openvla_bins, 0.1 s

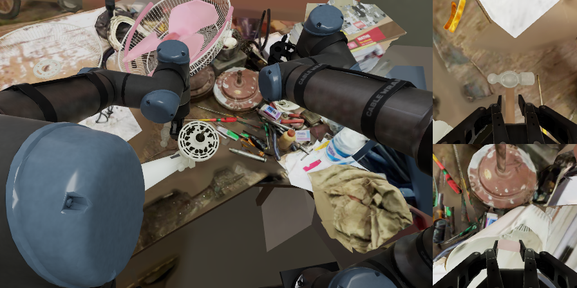R 240 -173 857, 1 31 95, 48 -84 27, 46. L -122 -35 847, -7 57 82, 8 -82 57, 38. Camera 746, 7 -51 -86

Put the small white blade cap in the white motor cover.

128 128 129 128 128 128 170 128 128 128 128 128 128 111
